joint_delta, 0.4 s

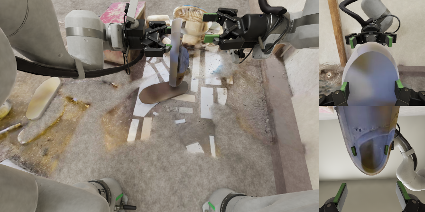R joints 23 7 -39 -127 82 75 48, 501 -86 381, 0 100 0, -100 0 0, 90. L joints -9 9 12 -130 -89 87 141, 501 -11 337, 0 -100 1, -100 0 0, 76. Camera 72 -2 700, 44 7 -90, 8 -100 -4

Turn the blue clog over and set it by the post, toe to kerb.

R519484529481524544500500 L500500500500500500500460
